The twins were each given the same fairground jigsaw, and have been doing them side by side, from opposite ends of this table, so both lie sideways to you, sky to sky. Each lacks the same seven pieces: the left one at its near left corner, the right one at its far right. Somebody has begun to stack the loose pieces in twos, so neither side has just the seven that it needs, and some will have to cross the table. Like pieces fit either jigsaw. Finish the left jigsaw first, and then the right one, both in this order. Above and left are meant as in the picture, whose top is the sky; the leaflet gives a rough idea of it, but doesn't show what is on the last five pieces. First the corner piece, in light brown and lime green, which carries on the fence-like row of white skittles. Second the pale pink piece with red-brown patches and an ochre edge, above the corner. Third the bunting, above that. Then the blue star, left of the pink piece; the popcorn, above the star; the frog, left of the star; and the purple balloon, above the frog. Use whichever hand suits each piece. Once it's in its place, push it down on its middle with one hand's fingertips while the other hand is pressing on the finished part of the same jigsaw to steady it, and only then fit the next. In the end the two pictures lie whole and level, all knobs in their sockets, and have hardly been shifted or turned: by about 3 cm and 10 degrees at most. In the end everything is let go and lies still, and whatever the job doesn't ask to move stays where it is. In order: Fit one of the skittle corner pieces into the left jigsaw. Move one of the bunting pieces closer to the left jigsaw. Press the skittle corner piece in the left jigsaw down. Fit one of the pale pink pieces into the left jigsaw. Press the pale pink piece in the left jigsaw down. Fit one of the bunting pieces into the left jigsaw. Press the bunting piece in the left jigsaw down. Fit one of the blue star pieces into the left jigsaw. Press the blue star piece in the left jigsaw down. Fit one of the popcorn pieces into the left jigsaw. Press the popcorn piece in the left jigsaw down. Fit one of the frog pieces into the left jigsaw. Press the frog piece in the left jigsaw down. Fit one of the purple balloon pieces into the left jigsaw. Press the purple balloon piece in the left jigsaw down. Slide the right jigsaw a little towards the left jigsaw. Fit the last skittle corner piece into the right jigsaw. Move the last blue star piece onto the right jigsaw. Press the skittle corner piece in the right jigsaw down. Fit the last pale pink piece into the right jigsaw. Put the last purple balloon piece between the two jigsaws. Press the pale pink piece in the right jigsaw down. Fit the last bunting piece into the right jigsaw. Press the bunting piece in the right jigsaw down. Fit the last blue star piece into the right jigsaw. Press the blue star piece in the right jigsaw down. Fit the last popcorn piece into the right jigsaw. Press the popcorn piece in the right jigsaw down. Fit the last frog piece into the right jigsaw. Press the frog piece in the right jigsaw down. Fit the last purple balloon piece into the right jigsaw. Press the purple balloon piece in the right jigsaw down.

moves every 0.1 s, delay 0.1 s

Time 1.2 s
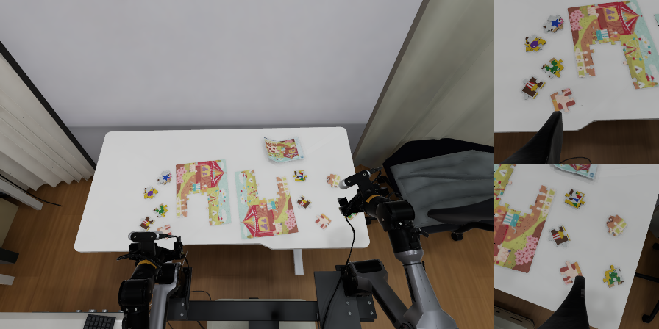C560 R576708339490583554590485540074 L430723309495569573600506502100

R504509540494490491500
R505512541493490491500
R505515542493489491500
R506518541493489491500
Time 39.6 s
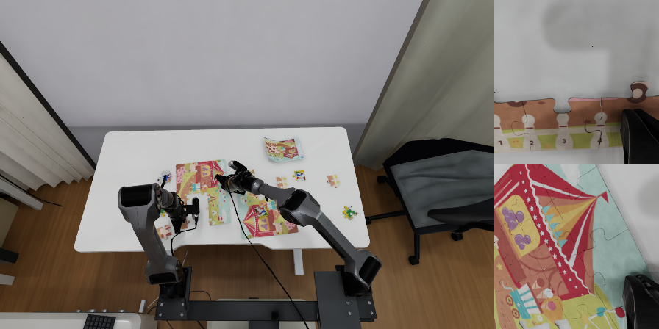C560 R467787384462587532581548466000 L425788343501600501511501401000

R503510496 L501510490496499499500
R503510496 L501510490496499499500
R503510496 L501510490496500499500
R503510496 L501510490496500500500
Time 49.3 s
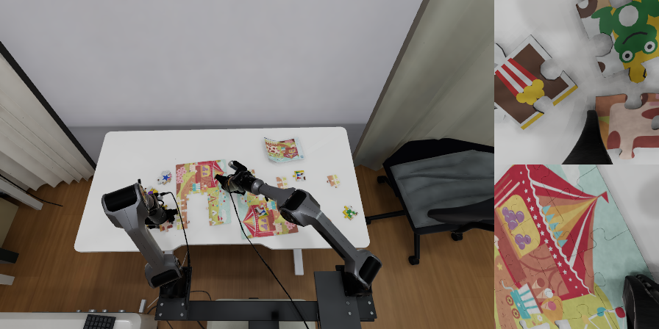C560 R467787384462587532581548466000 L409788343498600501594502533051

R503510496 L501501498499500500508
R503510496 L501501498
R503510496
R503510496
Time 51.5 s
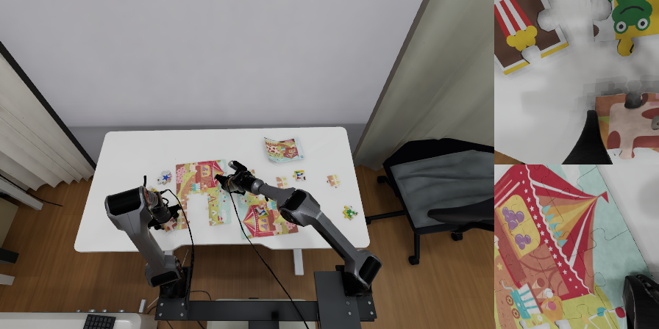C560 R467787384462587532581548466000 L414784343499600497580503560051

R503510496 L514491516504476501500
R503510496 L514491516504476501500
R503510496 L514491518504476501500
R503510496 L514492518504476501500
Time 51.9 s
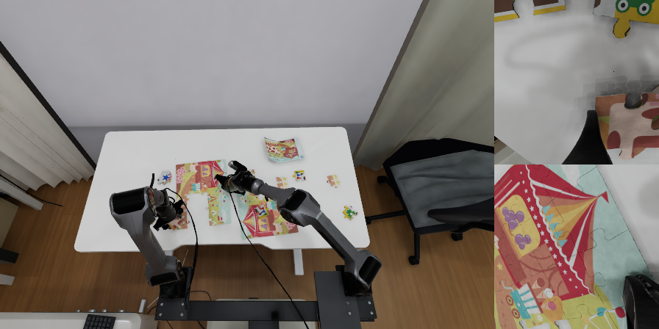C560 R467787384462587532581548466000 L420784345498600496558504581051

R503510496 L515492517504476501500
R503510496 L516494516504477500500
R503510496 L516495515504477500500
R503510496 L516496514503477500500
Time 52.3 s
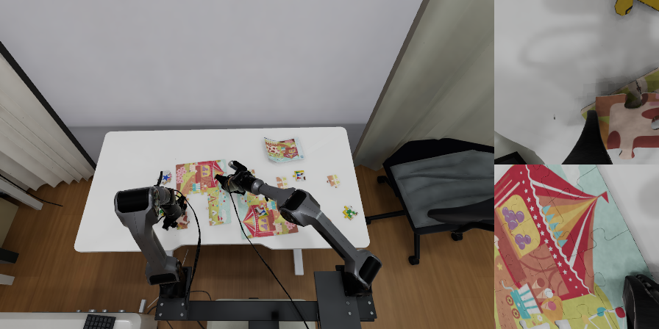C560 R467787384462587532581548466000 L424783347498600497538504592051

R503510496 L517497513503476500500
R503510496 L517499511503476500500
R503510496 L516500509503476500500
R503510496 L511499509503484500500
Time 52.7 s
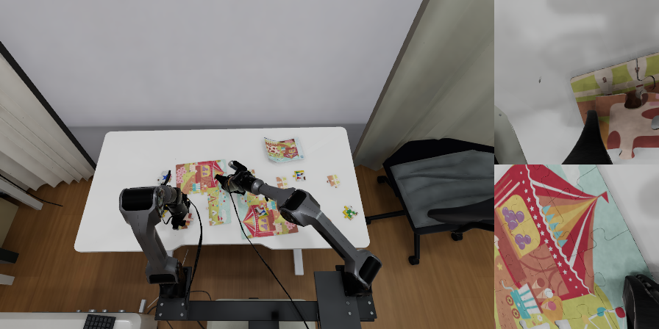C560 R467787384462587532581548466000 L429784348499600496512504599051

R503510496 L510499509503486500500
R503510496 L510499508503487500500
R503510496 L511499508504486500500
R503510496 L508499508504490500500
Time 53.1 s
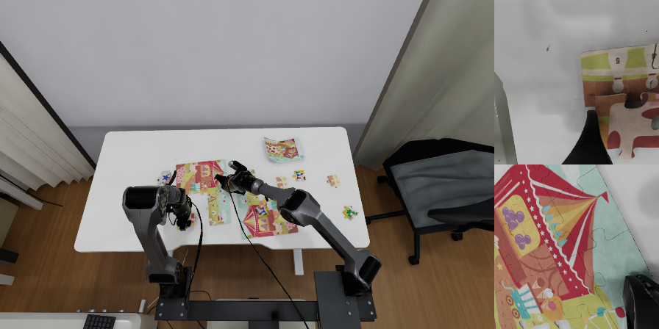C560 R467787384462587532581548466000 L432785347499600495495505600051

R503510496 L506500506503496500500
R503510496 L505501503
R503510496 L506502501502502500500
R503510496 L506502501503503500500
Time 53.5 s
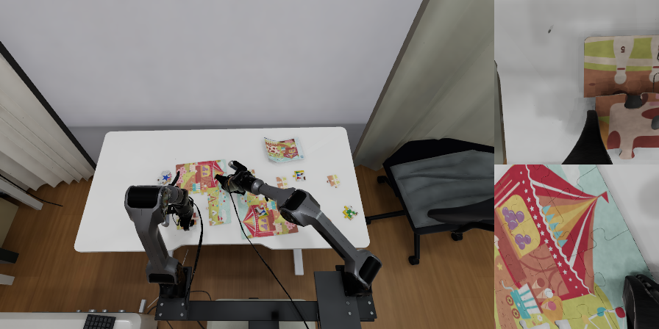C560 R467787384462587532581548466000 L434785347499600496488503599051

R503510496 L504500503503502500500
R503510496 L503499505503502500500
R503510496 L502498507
R503510496 L502498506
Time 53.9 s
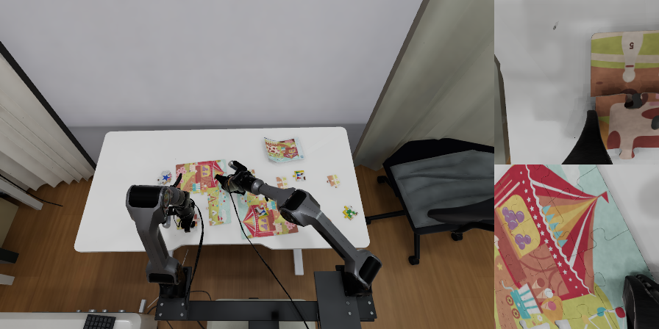C560 R467787384462587532581548466000 L434786346498600497490503599051

R503510496 L502498506
R503510496 L502497506
R503510496 L502497506
R503510496 L501498505
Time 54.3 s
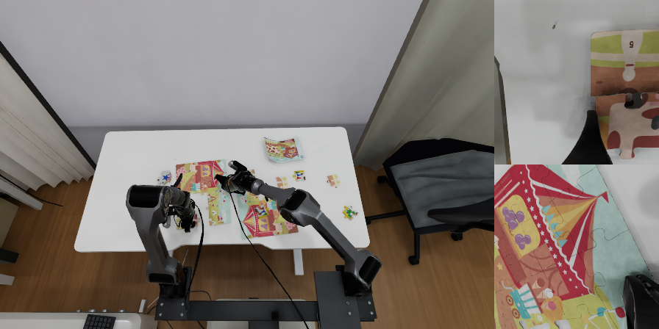C560 R467787384462587532581548466000 L435786347498600497491503600051

R503510496 L501498505
R503510496 L500498504
R503510496 L500498503
R503510496 L500498503
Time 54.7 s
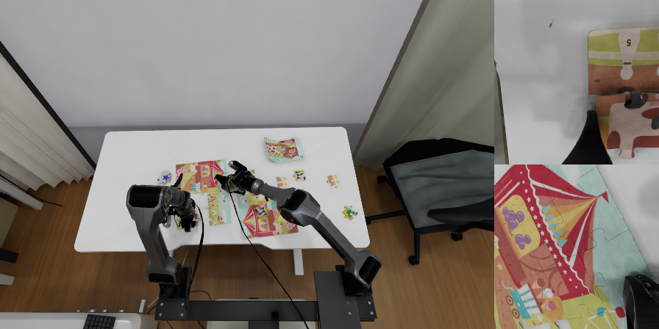C560 R467787384462587532581548466000 L435786347498600498491502600051

R503510496 L500498503
R503510496 L500499502
R503510496
R503510496
R503510496
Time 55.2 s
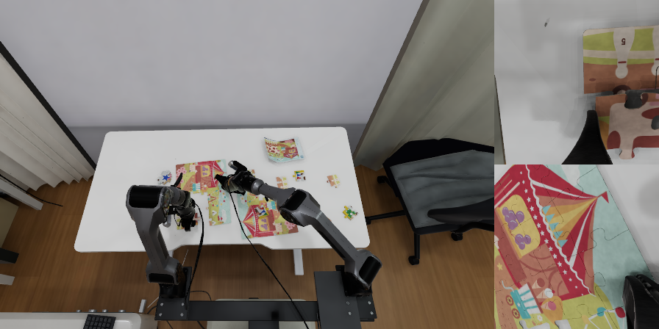C560 R467787384462587532581548466000 L435786348498600499491501600051

R503510496 L501502498
R503510496 L501504496
R503510496 L502506494
R503510496 L502507493
R503510496 L501507491
R503510496 L500506491
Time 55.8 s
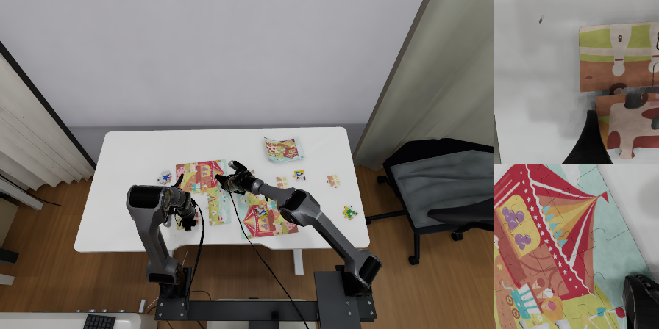C560 R467787384462587532581548466000 L435786348499600501491499600051

R503510496 L500505491497499500500
R503510496 L500505491497499500500
R503510496 L500505491497500500500
R503510496 L500504493
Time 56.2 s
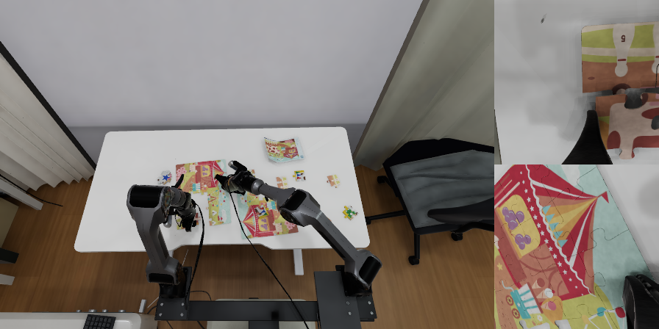C560 R467787384462587532581548466000 L435787348498600500491500600051

R503510496 L500502496
R503510496 L500501498
R503510496
R503510496
R503510496
R503510496
R503510496
R503510496
R503510496
R503510496
R503510496
R503510496
R503510496
R503510496 L499496503
R503510496 L497493505
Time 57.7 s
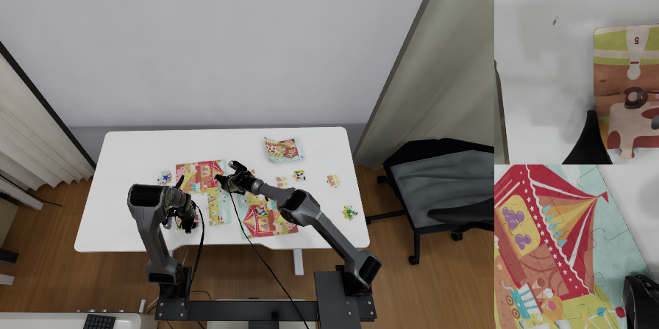C560 R467787384462587532581548466000 L435788346498600499491501600051

R503510496 L497493506
R503510496 L498494506
R503510496 L500497504
R503510496 L501499502
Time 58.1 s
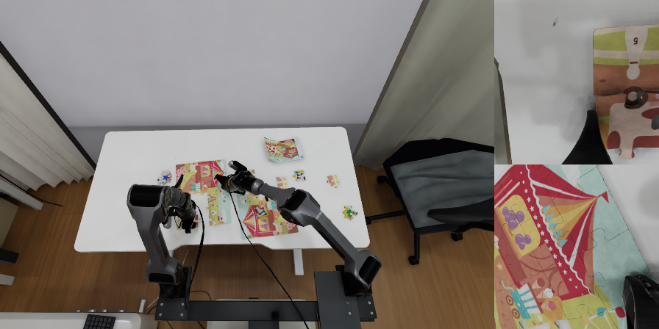C560 R467787384462587532581548466000 L435787346499600498492502600051

R503510496 L502501501
R503510496 L501502500
R503510496
R503510496
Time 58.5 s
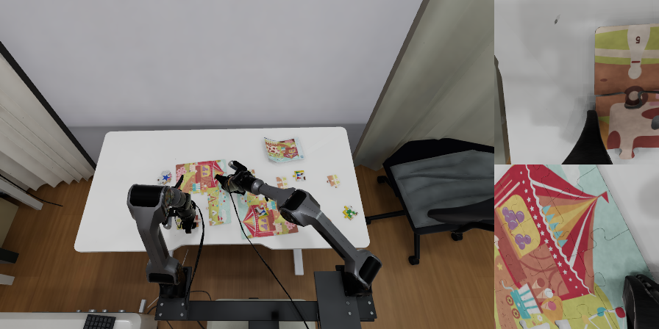C560 R467787384462587532581548466000 L436787346499600498491502600051

R503510496
R503510496
R503510496
R503510496
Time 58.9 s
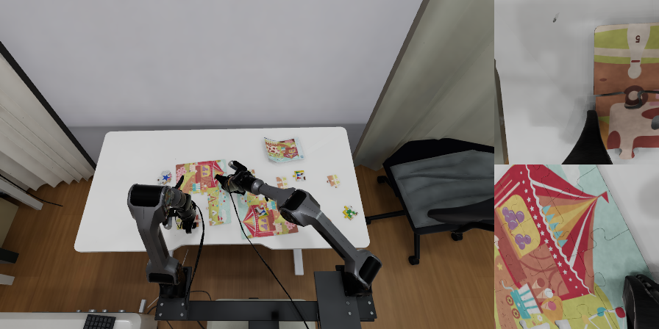C560 R467787384462587532581548466000 L436788346499600499491501600051

R503510496
R503510496
R503510496
R503510496
R503510496
R503510496
R503510496
R503510496
R503510496
R503510496
R503510496
R503510496
R503510496
R503510496 L500500500500500500514
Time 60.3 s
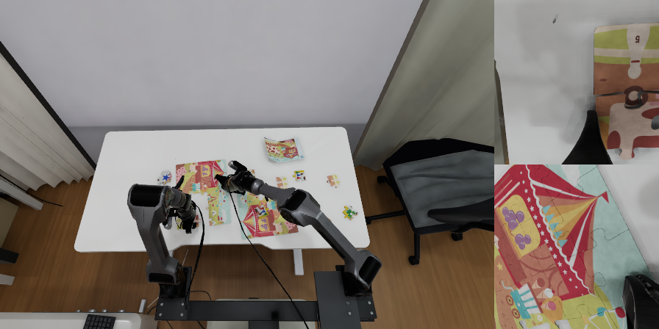C560 R467787384462587532581548466000 L436788346499600499491501600051

R503510496 L500500500500500500509
R503510496
R503510496
R503510496
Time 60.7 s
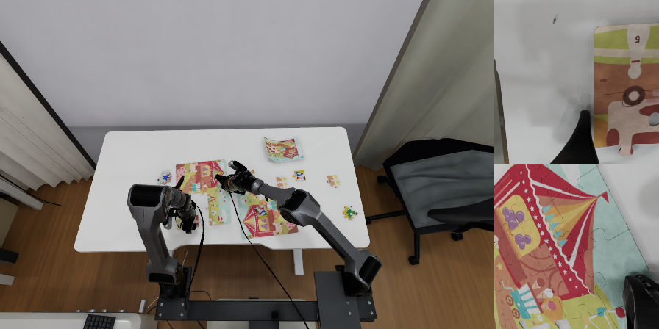C560 R467787384462587532581548466000 L436788346499600499491501600060

R503510496
R503510496
R503510496 L500494500
R503510496 L500488500
R503510496 L503488501
R503510496 L506490502
R503510496 L506494503500500499460
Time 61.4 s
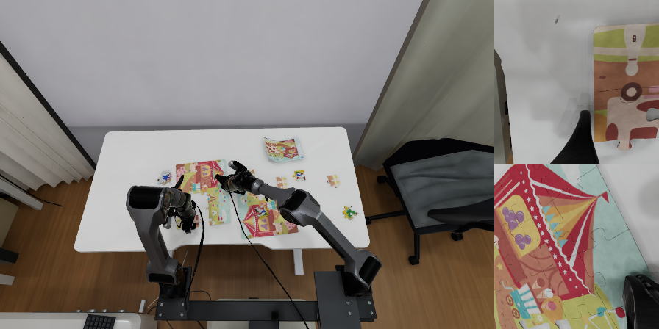C560 R467787384462587532581548466000 L436786346498600499492501600060

R503510496 L504496504500499499460
R503510496 L502498506501499499460
R503510496 L502500507501499500474
R503510496 L501504507501499500489
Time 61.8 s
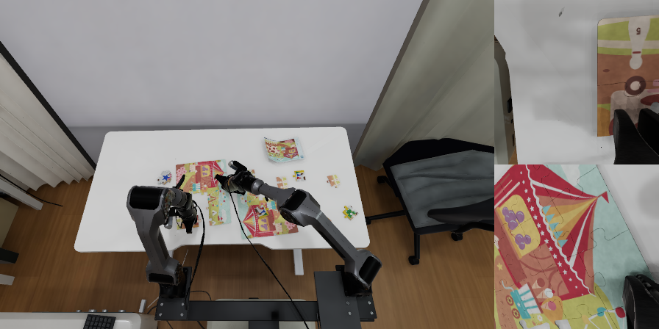C560 R467787384462587532581548466000 L437786346499600498492502600000

R503510496 L501508507
R503510496 L501508506
R503510496 L501506505
R503510496 L500504501501500500500
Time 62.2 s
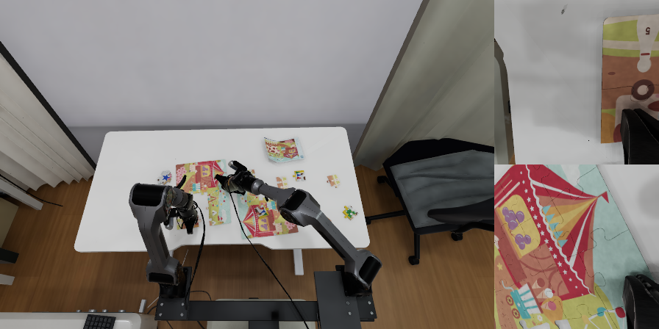C560 R467787384462587532581548466000 L437788345498600496491504600000

R503510496 L500505497499500500500
R507518492497500497500 L500508495
R510524489495500495500 L499509493498500500500
R512529488494500494500 L499510492497500500500
